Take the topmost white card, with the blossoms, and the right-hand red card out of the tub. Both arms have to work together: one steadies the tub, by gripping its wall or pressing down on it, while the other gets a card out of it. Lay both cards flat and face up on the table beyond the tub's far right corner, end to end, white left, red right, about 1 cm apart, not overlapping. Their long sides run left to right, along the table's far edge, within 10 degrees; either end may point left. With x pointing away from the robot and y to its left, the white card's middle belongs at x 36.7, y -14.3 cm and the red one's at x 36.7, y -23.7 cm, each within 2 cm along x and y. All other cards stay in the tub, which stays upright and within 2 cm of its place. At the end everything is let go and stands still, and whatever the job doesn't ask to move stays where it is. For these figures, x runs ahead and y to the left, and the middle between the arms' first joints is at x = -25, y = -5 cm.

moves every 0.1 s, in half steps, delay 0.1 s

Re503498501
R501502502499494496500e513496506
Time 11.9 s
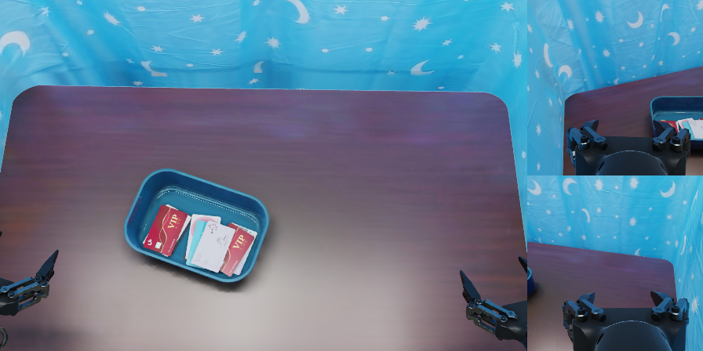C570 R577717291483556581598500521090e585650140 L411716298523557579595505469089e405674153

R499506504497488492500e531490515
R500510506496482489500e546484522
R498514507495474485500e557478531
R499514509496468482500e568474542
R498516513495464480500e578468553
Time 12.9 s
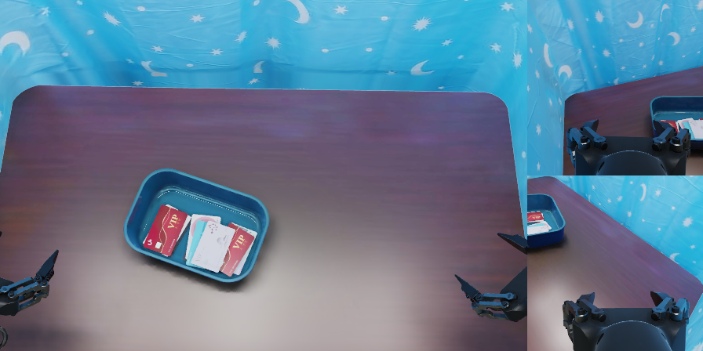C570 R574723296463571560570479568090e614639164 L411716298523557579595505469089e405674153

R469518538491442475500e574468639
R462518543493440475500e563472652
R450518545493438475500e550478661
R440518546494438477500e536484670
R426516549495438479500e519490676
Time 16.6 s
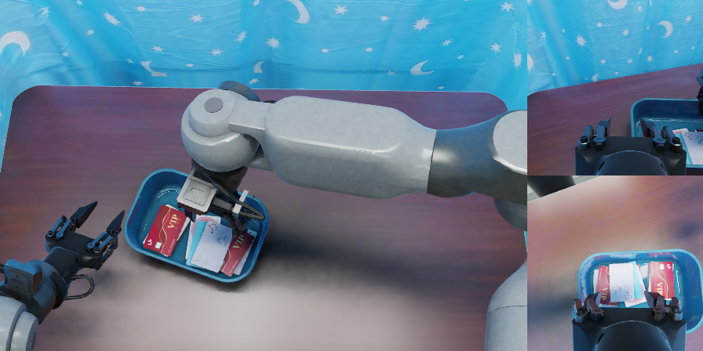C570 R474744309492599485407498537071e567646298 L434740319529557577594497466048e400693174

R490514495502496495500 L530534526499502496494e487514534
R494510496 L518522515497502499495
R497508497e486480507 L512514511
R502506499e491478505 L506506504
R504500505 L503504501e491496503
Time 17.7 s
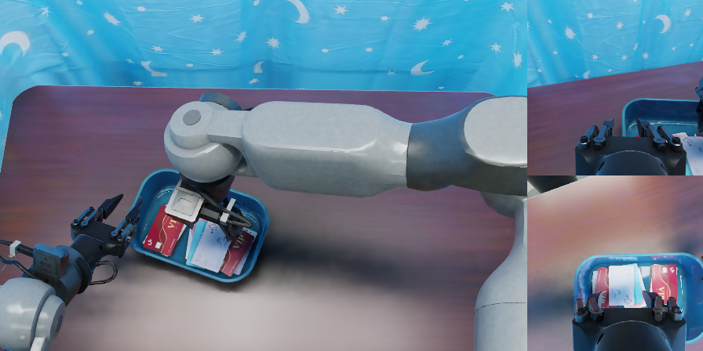C570 R472748308495599487406500535066e561643300 L440747324531557576594495465037e398697182

R498568488 L507544521498498501493
R498560488 L507538519500498500495
R497544491499500498500 L507528514500500500495e488504521
R499534492 L503524509e483500519
R498522494 L501512508
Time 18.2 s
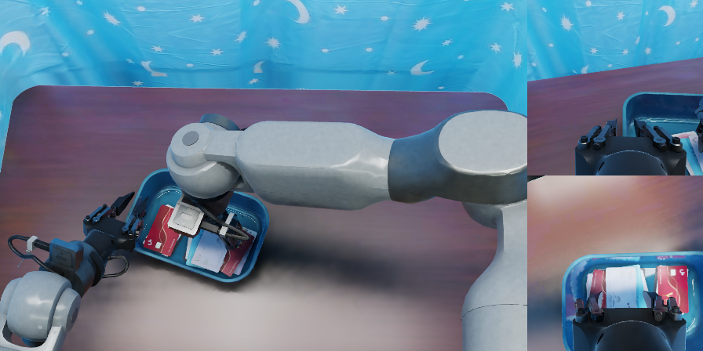C570 R471761307495599487407500536066e558649299 L441756328530557576594495466028e399700186

R499516496 L501508504
R499508498 L501502502500500500494
L501500502500500500494
L501500502502500499488
L501500502500500500488
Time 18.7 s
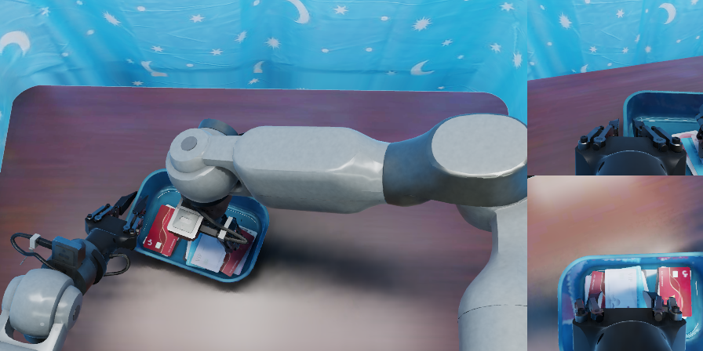C570 R471763306496599487407501536066e557650299 L442757329531557576594495466021e398700188

L500502500500500500489
L501498502500500500492
L500498500500500500494
L500498500500500500495
hold
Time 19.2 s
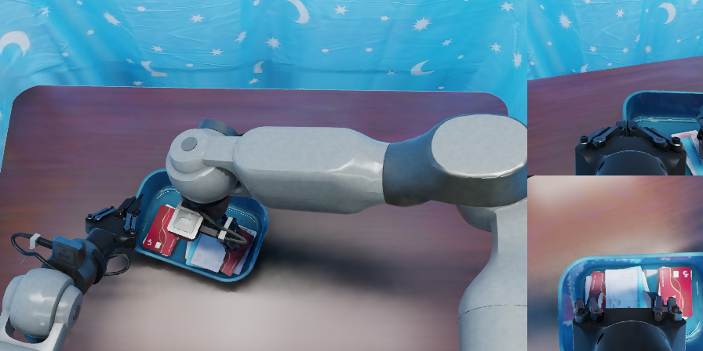C570 R471763306496599487407501536066e557650299 L442757329531557576594495466004e398700188

hold
hold
L498500501500500500504
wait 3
R501504502
R501508504
R501512502
R499512498
R499510496
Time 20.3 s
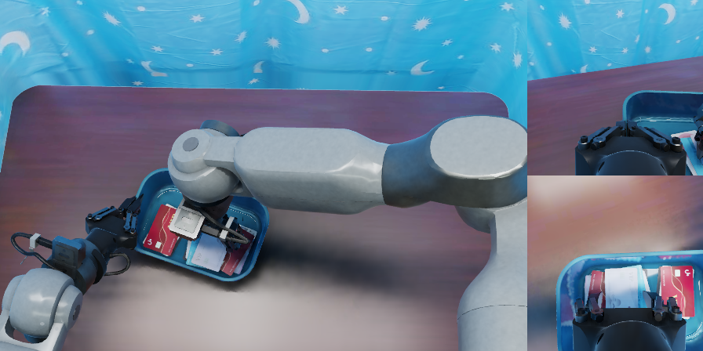C570 R471765307496599487407501536066e557651298 L442757329531557576594495466004e398700188

R499510498
R497512499e502520495
R497512499e504522492
R496510495
R500500500
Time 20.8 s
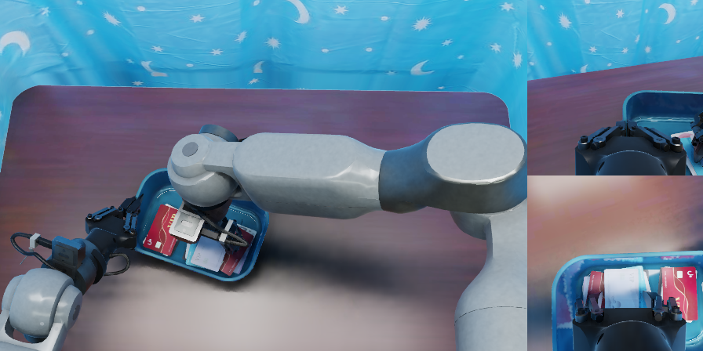C570 R471767307496599487406500535066e556654298 L442757329531557576594495466004e398700188

R500500500
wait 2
R500500500500500500494
R500500500500500500494
R502502499500500500488
R502502499500500500488
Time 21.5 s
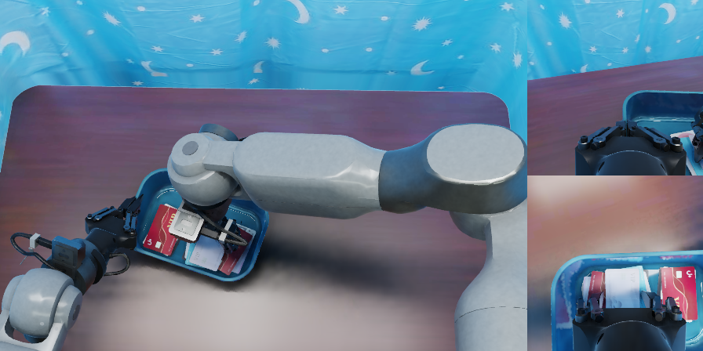C570 R471767307495599487406500535062e556655298 L442757329531557576594495466004e398700188

R502502499500500500488
R502502499500500500488
R502502499500500500491
R502502499500500500492
R502502499500500500494
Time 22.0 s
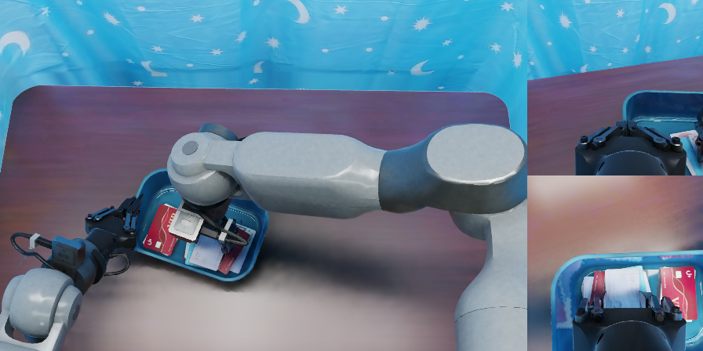C570 R471767307495599487406500535053e556655298 L442757329531557576594495466004e398700188

R502502499500500500504
R492502503501500504500
R485502505503500508500
R479502505503500509500
R479502505503500508500
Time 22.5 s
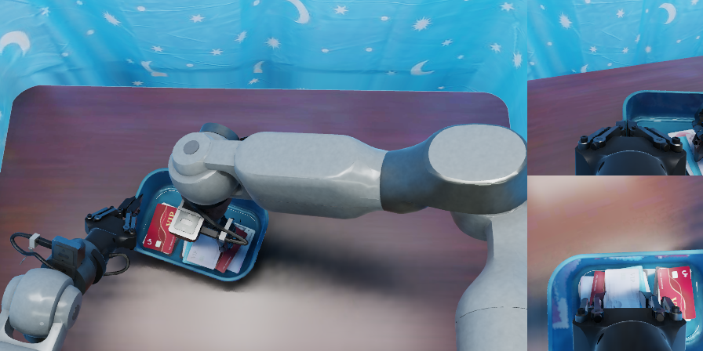C570 R469767308493599488407497535053e557655298 L442757329531557576594495466004e398700188

R489488504
R498474505e514500497
R505438509e524482502
R507412514
R510400522
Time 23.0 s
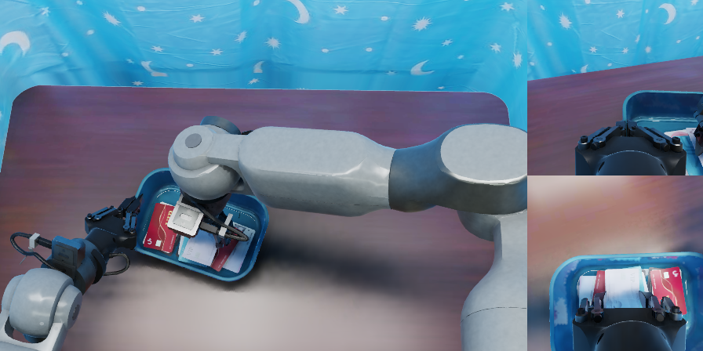C570 R468760308491599488406496535053e559653297 L442757329531557576594495466004e398700188

R510398524
R506438517
R501476510e508474504
R502496499e503486501
R501496504
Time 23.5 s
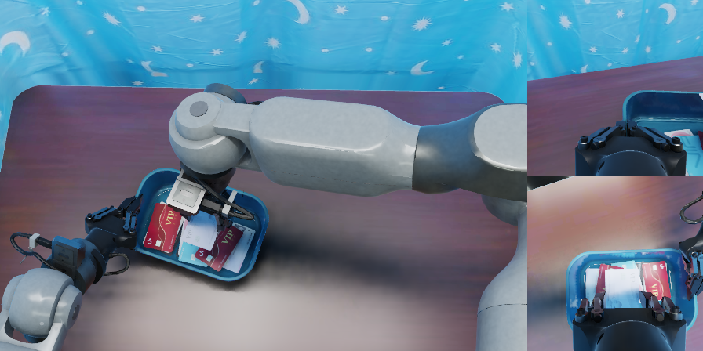C570 R470745311490599488407495535053e563645299 L442757329531557576594495466004e398700188

R499496503
R498496501
R498496501
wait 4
R521500524500516500500
R542500549500532500500
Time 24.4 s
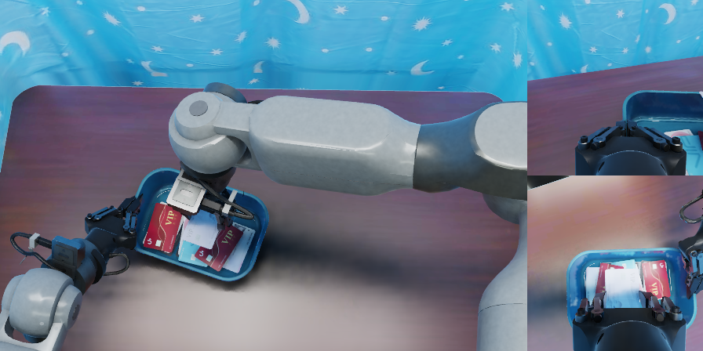C570 R471744313490599489408495539053e565644298 L442757329531557576594495466004e398700188

R558500564499538498500
R558502564499540498500e533484493
R556502565499540498500e530482494
R562500568501538496500
R561500566501538497500
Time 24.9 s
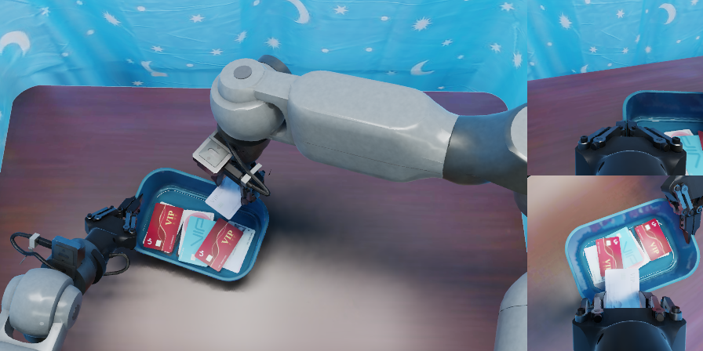C570 R482744327488599492424496565053e572642297 L442757329531557576594495466004e398700188

R558500564499538498500
R558502564499540498500
R558504563499540498500
R557510561499538498500e511494496
R558514563499540498500e506494498
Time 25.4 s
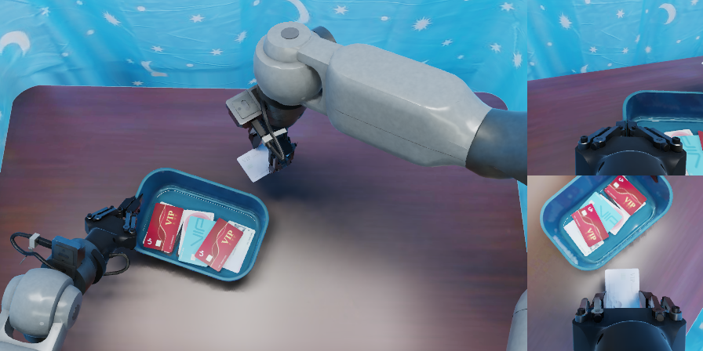C570 R496745342488599496450498587053e577642295 L442757329531557576594495466004e398700188

R563520567499538496500
R565528571499538498500
R563536567499540498500
R560538562499540498500
R553538560499538498500
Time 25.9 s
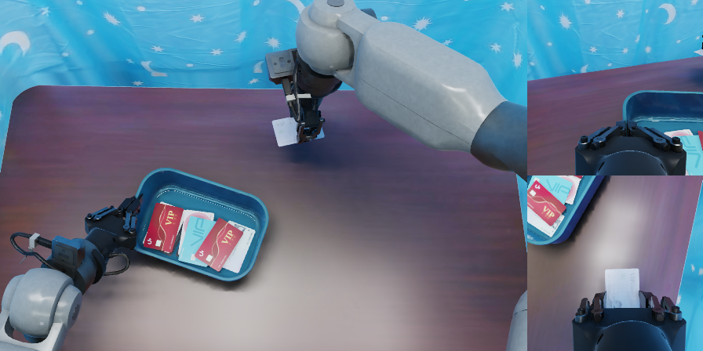C570 R512751361489599500487499599053e575645295 L442757329531557576594495466004e398700188

R549538555499538498500
R535560541499526498500
R525584529498514501500
R511574509
R504552499
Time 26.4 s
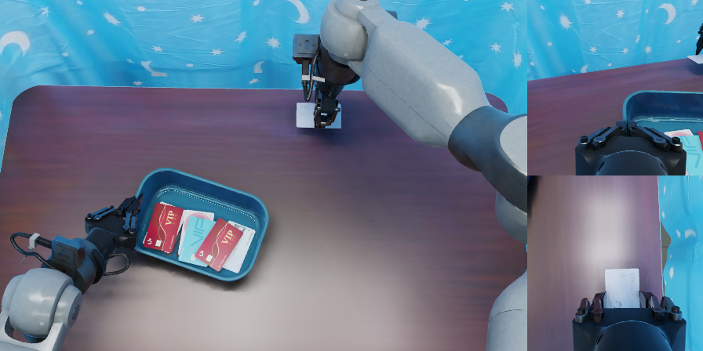C570 R521764371490600501506499600053e570652295 L442757329531557576594495466004e398700188

R497530499
R497522499
R499514498
R499510498
R500506500500500500514
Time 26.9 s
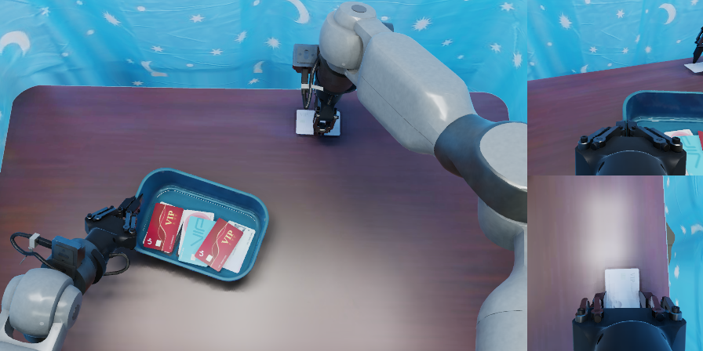C570 R521770371490600501507500600053e566656295 L442757329531557576594495466004e398700188

R500504500500500500512
R500502500500500500509
hold
hold
hold
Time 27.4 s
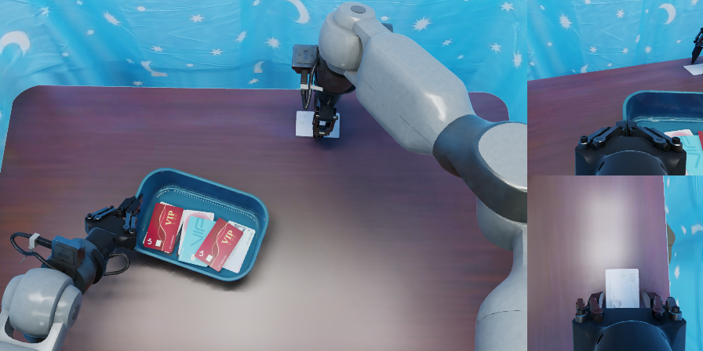C570 R521770371490600501507500600064e567656295 L442757329531557576594495466004e398700188

hold
R495458493502496499500
R491414486
R481404469504480499500
R471418453506466498500
R460432433505462496500
R459432432506462498500e535438496
